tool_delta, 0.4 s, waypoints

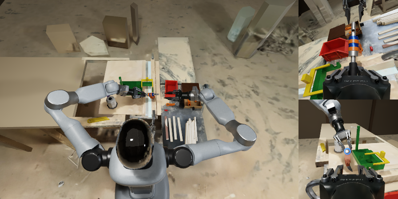R 139 1026 639, -91 36 22, 23 -3 97, 38. L -15 1076 674, 78 60 19, -5 37 -93, 21. Camera 1215, 1 86 51, 100 -2 0

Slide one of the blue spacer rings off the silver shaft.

R533488526495525505501 L500500500500500500479
